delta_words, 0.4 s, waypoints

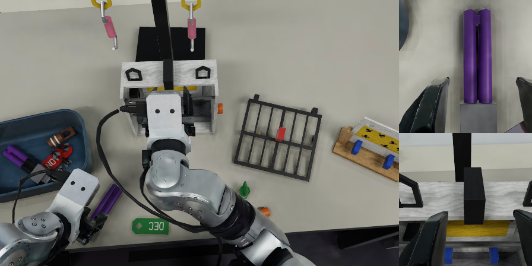R -49 514 305, -3 22 97, 100 0 3, 44. L -194 652 139, 23 88 42, 86 2 -50, 44. Camera 709, 0 91 41, 100 0 0

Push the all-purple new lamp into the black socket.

R left 1 up 1 tipaway 0 close 1 L left 4 down 2 near 4 tipnear 1 ccw 1 tipright 1 open 1
